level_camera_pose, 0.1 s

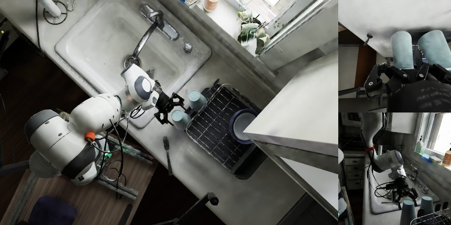R 46 1312 26, 64 51 -57, 66 -1 75, 88. Camera 1629, 0 100 4, 100 0 0
R512828256564551443566499575088

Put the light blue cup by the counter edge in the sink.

R511828256565551443566500575088
